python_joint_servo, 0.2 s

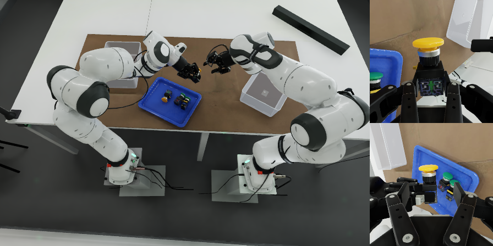R joints 15 -20 10 -139 58 135 0, 434 -81 243, 14 69 -71, -14 -69 -71, 67. L joints -37 -5 -1 -129 -57 129 12, 401 -16 191, -14 -69 -71, -14 -70 70, 39. Camera -301 4 1078, 43 3 -90, 5 -100 -1
right.servo_j([0.262, -0.348, 0.174, -2.423, 1.014, 2.347, -0.001])
right.gripper.move(0.067)
left.servo_j([-0.645, -0.082, -0.016, -2.248, -0.989, 2.259, 0.217])
left.gripper.move(0.039)

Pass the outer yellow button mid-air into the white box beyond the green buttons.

right.servo_j([0.271, -0.347, 0.164, -2.421, 1.013, 2.341, -0.002])
left.servo_j([-0.640, -0.072, -0.017, -2.240, -0.993, 2.257, 0.223])
left.gripper.move(0.000)
